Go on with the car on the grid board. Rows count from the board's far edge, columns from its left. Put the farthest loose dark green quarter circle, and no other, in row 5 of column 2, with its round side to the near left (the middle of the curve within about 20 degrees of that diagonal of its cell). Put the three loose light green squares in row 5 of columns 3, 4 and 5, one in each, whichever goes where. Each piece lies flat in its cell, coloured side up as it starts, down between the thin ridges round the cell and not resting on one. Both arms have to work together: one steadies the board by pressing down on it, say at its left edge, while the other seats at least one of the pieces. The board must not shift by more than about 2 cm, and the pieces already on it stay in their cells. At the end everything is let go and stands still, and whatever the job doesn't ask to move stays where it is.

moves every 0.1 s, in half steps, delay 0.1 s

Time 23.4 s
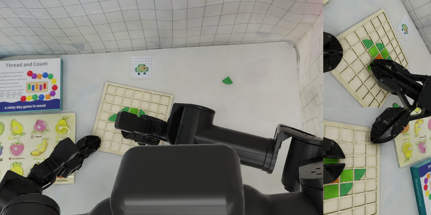C580 R473810285445583512521500598011e580722255 L453813276554570547566500425000e414706187

R492468503500500504521 L499506494
R493484505500500504508 L498504496
R497492506 L498504496
R495492507 L497506494
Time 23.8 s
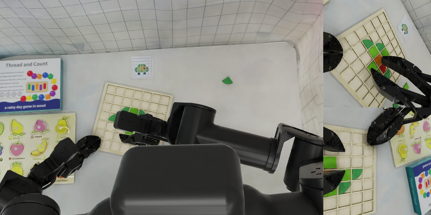C580 R473807285445583512521500598035e581722255 L453813276554570547566500425000e414706187

R493492507 L497506494
R493492505 L498504496
R496494504 L498504496
R496496502 L499506494
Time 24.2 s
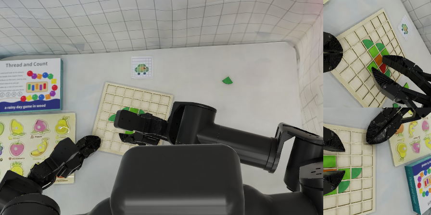C580 R473806286444582512521500598035e581722255 L453813276554570547566500425000e414706187

L499506494
L498504496
R500496504500502502500e501502494 L496504496
R503492512499506508500e509504477 L497506494
R514488522496510514500e521506456 L499506494
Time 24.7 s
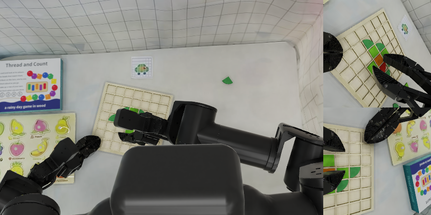C580 R472805287443581513522501597035e582722253 L453813276554570547566500425000e414706187

R539490529496514516500e532506435 L498504496
R566494538498516516500e540502418 L498504496
R596502536499516512500e545496409 L497506494
R625512529501512506500e549490405 L497506494
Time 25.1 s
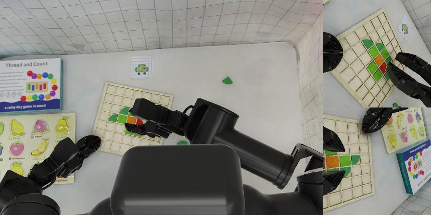C580 R480802294435574517530505595035e588723241 L453813276554570547566500425000e414706187

R643518517502508498500e549482407 L498504496
R653522502503504492500e546476415 L498504496
R640518490503500490500e541474426 L499506494
R617518484501498488500e533476443 L499506494
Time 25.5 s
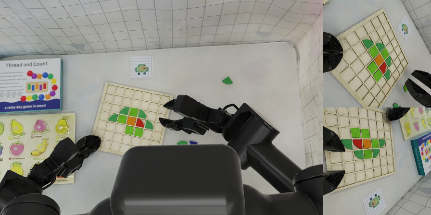C580 R507804297436574520532502595035e597719225 L453813276554570547566500425000e414706187

R574512485501498492500e520484466 L498504496
R533506492e510492485 L496504496
R509502495 L497506494
R502502498 L499506494
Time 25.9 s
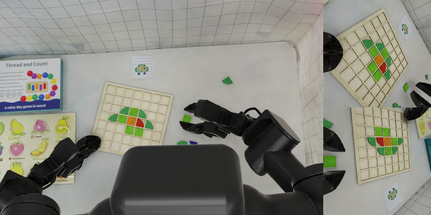C580 R519806295439576520531500595035e600717218 L453813276554570547566500425000e414706187

L498504496
R502502498 L498504496
L497506494
L497506494
L498504496
L498504496
R502514498 L499506494
R504524500 L499506494
R502518502 L496504496
R496514502 L496504496
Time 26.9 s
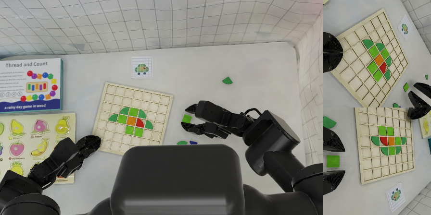C580 R521809295439577520531500595035e600717219 L453813276554570547566500425000e414706187

R494514501 L499506494
R496514500 L499506494
R496512502 L498504496
R496510502 L498504496
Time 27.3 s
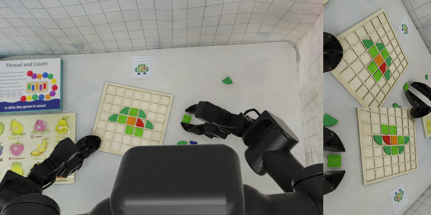C580 R521812295439577520531500595035e599717220 L453813276554570547566500425000e414706187

R496508500 L497506494
R498508500 L497506494
R498506500 L498504496
R500506498500500500479 L498504496
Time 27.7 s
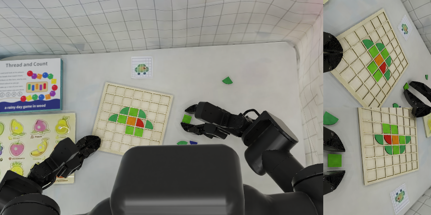C580 R520813295439576520531500595035e599718220 L453813276554570547566500425000e414706187

R500506498498502500479 L499506494
R500506498498502498484 L497506494
R504506498500500498494 L496504496
R504506498500500498494 L498504496
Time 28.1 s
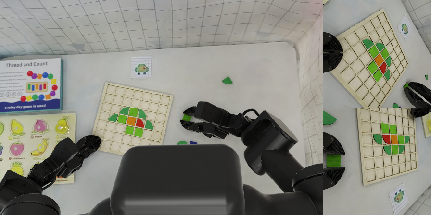C580 R520813295438576520531500595021e598718220 L453813276554570547566500425000e414706187

R504506498500500498494 L499506494
R504506496498500498504 L499506494
R504506496 L498504496
R504506498 L498504496
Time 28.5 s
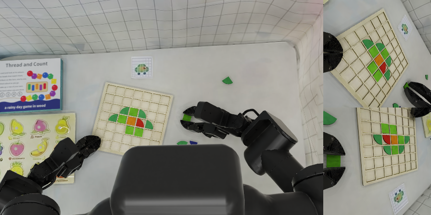C580 R520813295438576520531500595021e598718220 L453813276554570547566500425000e414706187

R504506498 L497506494
R504506496 L497506494
R504506496 L498504496
R504506498 L498504496
R504506498 L499506494
R504500496 L497506494
R504496496 L496504496
R481482494500498500500 L498504496
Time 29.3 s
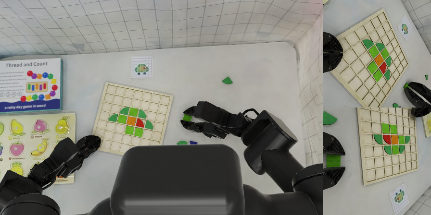C580 R520813295439577520531500595021e598718220 L453813276554570547566500425000e414706187

R457468493502496504500 L499506494
R430468492501496506500 L497506494
R425480487502496504500 L496504496
R421482489502494504500 L498504496
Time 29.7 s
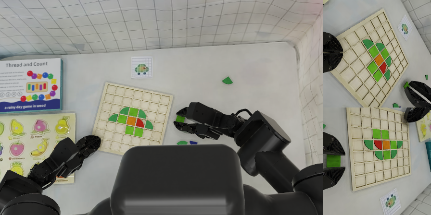C580 R510809293437576519529500596021e595719220 L453813276554570547566500425000e414706187

R423486491502496504500 L499506494
R421490491502496504500 L499506494
R421492489 L496504496
R425496489500496504500 L496504496
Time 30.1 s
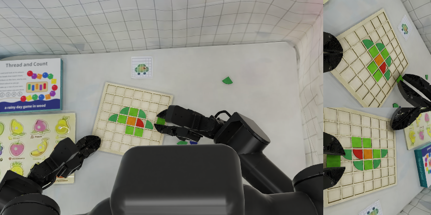C580 R498807291436574518527500596021e589722221 L453813276554570547566500425000e414706187

R421498489502496504500 L499506494
R425500491502496504500 L499506494
R427502487e470510531 L498504496
R436506492502496502500e478508534 L498504496
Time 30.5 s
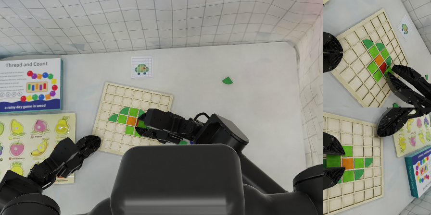C580 R483807289434573517525500597021e581724223 L453813276554570547566500425000e414706187

R447506492502494502500 L497506494
R454504495 L497506494
R464502496 L498504496
R472504497500498502500e495502526 L498504496
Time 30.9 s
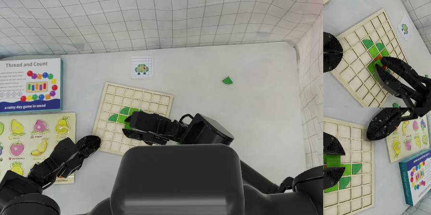C580 R474808288433572516523500597021e577726228 L453813276554570547566500425000e414706187

R478508497e502502530 L499506494
R486510500502496500500 L497506494
R486508496 L496504496
R484508496 L498504496
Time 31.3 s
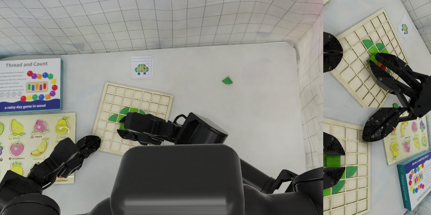C580 R470810287432572515522500598021e575726232 L453813276554570547566500425000e414706187

R482506498500498502500 L499506494
R482504498e501500526 L497506494
R488502501e505500523 L496504496
L498504496
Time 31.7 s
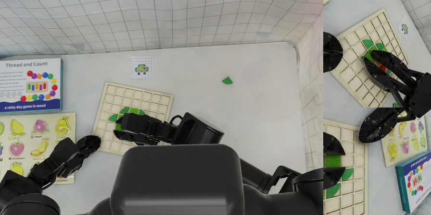C580 R467811287431571515521500598021e575726234 L453813276554570547566500425000e414706187

L499506494
L499506494
L496504496
L496504496
L499506494
L499506494
R500498498 L498504496
L498504496
R502498500 L497506494
R504498500500498502500e514498516 L497506494
Re512498516 L498504496
L498504496
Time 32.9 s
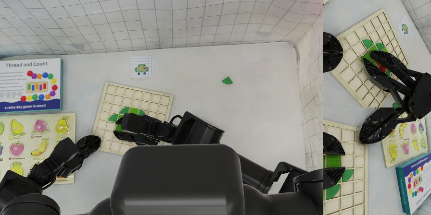C580 R468811287431571514520500598021e576726236 L453813276554570547566500425000e414706187

L497506494
L497506494
L498504496
L498506496
L497506494
L497506494
R498498502 L498504496
R496498502 L498504496
R496500502 L497506494
R496500500 L497506494
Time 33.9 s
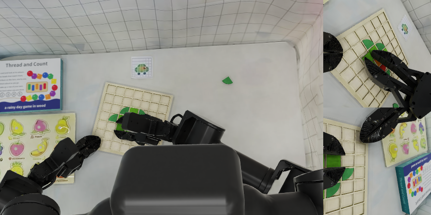C580 R468811287430571514520500598021e576726237 L453813276554570547566500425000e414706187

L498504496
L498504496
L497506494
L497506494
L498504496
L498504496
R500500500500498498514 L497506494
R500500500500498500509 L497506494
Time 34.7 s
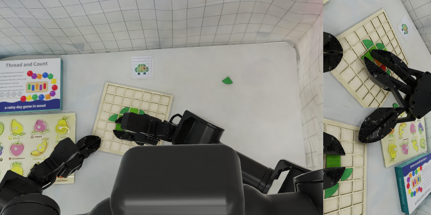C580 R467811287431571514519500598023e576726237 L453813276554570547566500425000e414706187

R500498500500500500506 L498504496
L498504496
L497506494
L497506494
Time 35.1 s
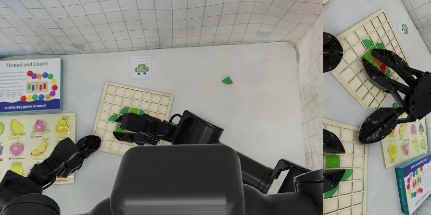C580 R467811287431571514519500598030e576726237 L453813276554570547566500425000e414706187

R500500500500500500480 L498504496
R498498502500500500480 L498504496
R498498502500500500485 L497506494
R498498500500500500495 L497506494
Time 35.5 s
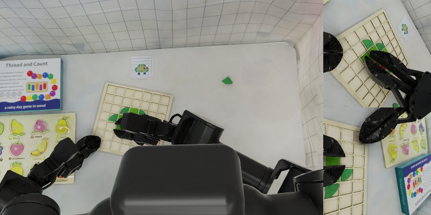C580 R467811287431571514519500598013e576726237 L453813276554570547566500425000e414706187

R498502500 L498504496
R498504500 L498504496
R500506500e506498515 L497506494
R502506500e510498517 L497506494
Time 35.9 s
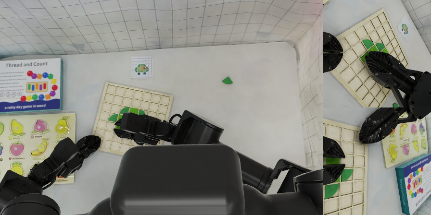C580 R467811287431571514519500598010e576726238 L453813276554570547566500425000e414706187

R506506501 L498504496
R504504500 L498504496
R504504500 L497506494
R504504500 L497506494
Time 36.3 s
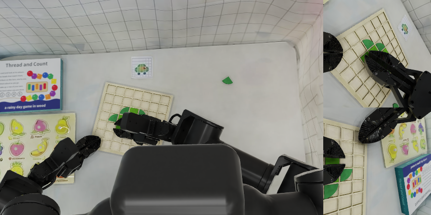C580 R467811287430570514519500598010e577726240 L453813276554570547566500425000e414706187

R504504498 L498504496
R504504498 L498504496
R504504498 L497506494
R504504500 L497506494
R502502500 L498504496
L498504496
R502490498 L497506494
R502480498 L497506494
R498466500500500502526 L498504496
R492456501502500502526 L498504496
R492468503502500502520 L497506494
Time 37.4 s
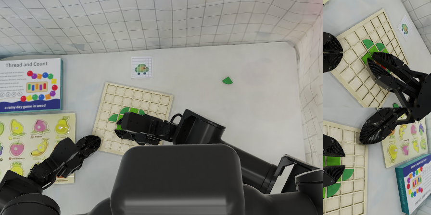C580 R468808287432572513519500598029e579725239 L453813276554570547566500425000e414706187

R492482503502500504508e505498507 L497506494
R494492501 L498504496
R494492501 L498504496
R492492501 L497506494
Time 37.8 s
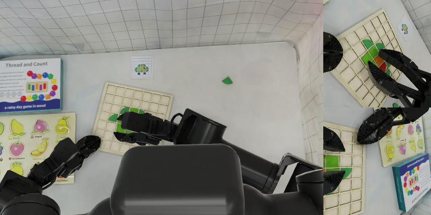C580 R468806287431571514520500598036e580725240 L453813276554570547566500425000e414706187

R492492501 L497506494
R494494501 L498504496
R494494501 L498504496
R496496502 L497506494
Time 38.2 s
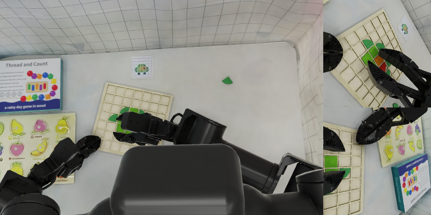C580 R468806287431571514519500598036e580725240 L453813276554570547566500425000e414706187

L497506494
L498504496
L498504496
R503500508e500500504 L497506494
R515502530504494500500e505498511 L497506494
R533504562510490501500e510496521 L498504496
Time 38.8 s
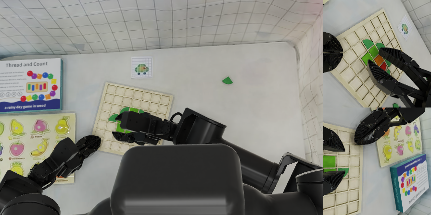C580 R467805287430570513518500598036e580725241 L453813276554570547566500425000e414706187

R558508591514486498500e516492532 L498504496
R580510606517480496500e521490541 L497506494
R601508613519474492500e525486545 L497506494
R626512610518470486500e527482547 L498504496
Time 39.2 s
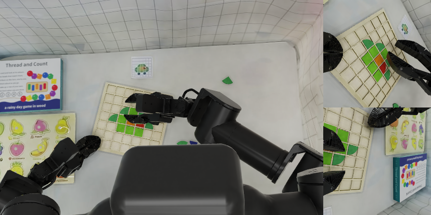C580 R478805303428569509503490599036e583723247 L453813276554570547566500425000e414706187

R646512598516466482500e528480550 L498504496
R665512584511462475500e530476552 L497506494
R682512566506462470500e530474550 L497506494
R685506552504464468500e529474546 L498504496
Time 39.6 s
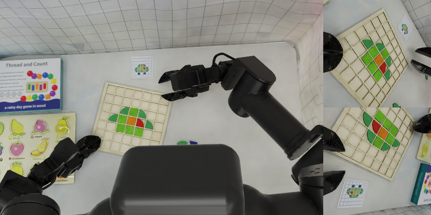C580 R507808318438578496473484595036e588719256 L453813276554570547566500425000e414706187

R685502534500468468500e528474540 L498504496
R671496522495474471500e524476535 L497506494
R647494513493480475500e519478528 L497506494
R614492507494484479500e514484522 L498504496
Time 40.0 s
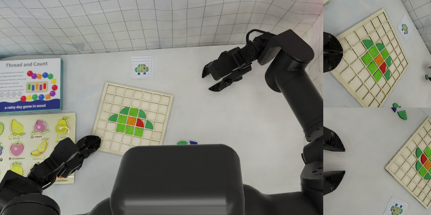C580 R541808323458589481448494585036e593715264 L453813276554570547566500425000e414706187

R568494504497490488500e509490511 L498504496
R528498503e505496505 L497506494
R510500501 L497506494
R506500501 L498504496
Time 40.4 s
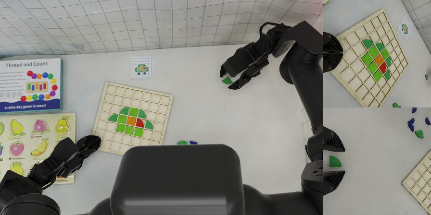C580 R553807323466591477443499582036e594713266 L453813276554570547566500425000e414706187

R504502500 L498504496
R504502498 L497506494
R504502498 L497506494
L498504496
L498504496
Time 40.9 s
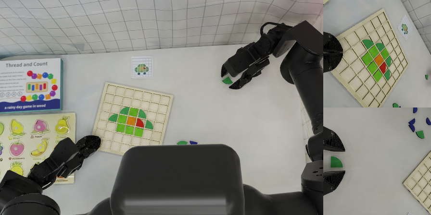C580 R553807323466591477443499582036e594713267 L453813276554570547566500425000e414706187

L497506494
R502512502 L497506494
R502522504 L498504496
R500516504 L498504496
R498514502 L497506494
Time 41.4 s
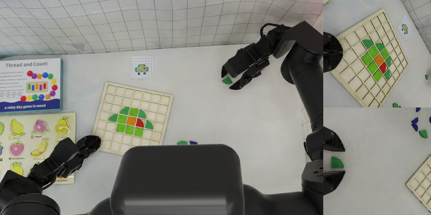C580 R554810324466591477443500582036e593712268 L453813276554570547566500425000e414706187

R498514502 L497506494
R498514502 L498504496
R498512502 L498504496
R498512502 L497506494
